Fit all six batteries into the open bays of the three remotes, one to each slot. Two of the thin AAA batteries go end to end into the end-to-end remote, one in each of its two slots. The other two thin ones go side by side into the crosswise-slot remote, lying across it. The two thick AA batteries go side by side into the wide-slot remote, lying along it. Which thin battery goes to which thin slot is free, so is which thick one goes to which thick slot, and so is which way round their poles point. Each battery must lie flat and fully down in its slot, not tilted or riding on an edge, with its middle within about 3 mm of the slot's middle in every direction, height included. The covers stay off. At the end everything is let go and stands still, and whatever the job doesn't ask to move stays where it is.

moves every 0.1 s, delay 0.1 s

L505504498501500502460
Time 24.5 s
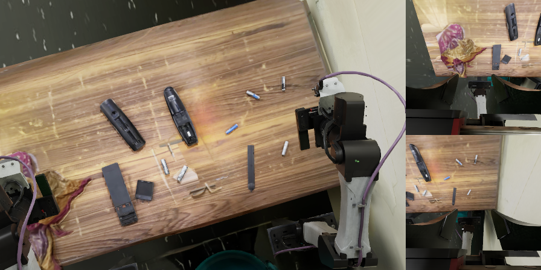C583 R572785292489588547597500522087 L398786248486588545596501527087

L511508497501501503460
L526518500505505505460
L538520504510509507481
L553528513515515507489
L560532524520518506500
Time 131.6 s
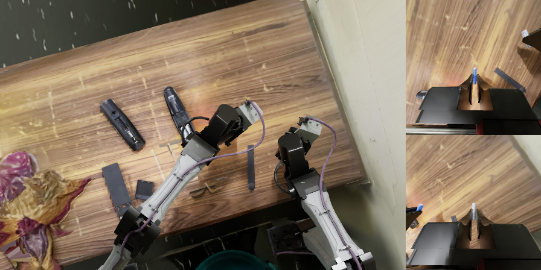C583 R564840293512570571594515470009 L526839304556570544560502420009

R508486492503501501492 L426479499491469504491
R509494490499502499492 L407478501488460505491
R508497492 L389472504489450503491
R507496494 L382468505491444502491
R505493499 L377473500492438502491
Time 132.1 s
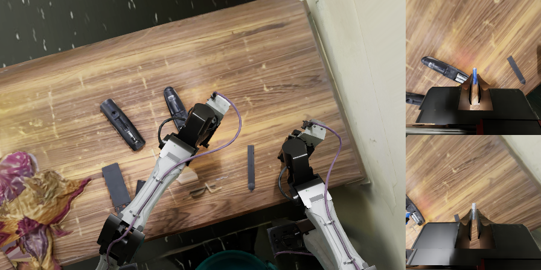C583 R564836292511567574594518470009 L500838302535581548585495447009

R503492502502501500492 L376479497493435502491
R500491507504500501492 L377487494495434503491
R497493510504500501492 L378492491496434504491
R498493509504500501492 L388500490497439506491
R498492509505500501492 L398506489497443507491
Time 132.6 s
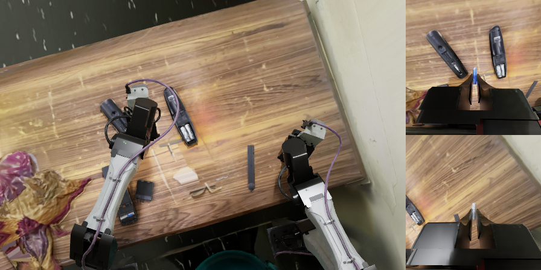C583 R564836292511568573594517470009 L456837302495587548598495521009

R499489508505500502492 L418507491498453508491
R500489507505500502492 L434509494498462508491
R500490506505500501492 L460510497498475507491
R499490506505500501492 L478510500498485506491
R499490506505500501492 L491506502498492506491
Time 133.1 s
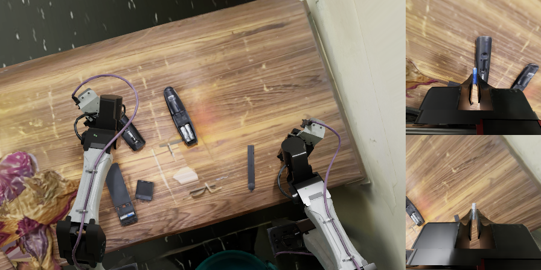C583 R564836292511567573594517470009 L431843301471589536577499563009

R500490506504500501492 L496502503499495506491
R500490506504500501492 L498502505500497505491
R500490506504500501492 L499503505500499504491
R500490506504500501492 L500501511502500502491
R500490506504500501492 L502498516504501500491
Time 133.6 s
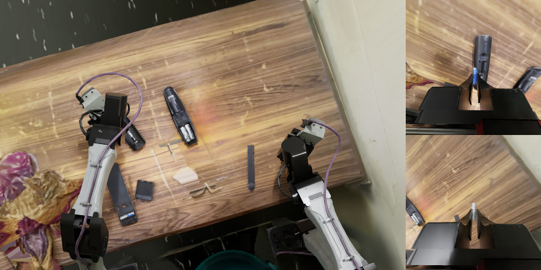C583 R564836293511567573594517470009 L433846302470589534576500565009

R499490506504500501492 L502495515505501500491
R499490506504500501492 L501494513505501501491
R499490506504500501492 L500494510504501501491
R500490506504500501492 L499494509503500502491
R500490506504500501492 L498495508503500502491
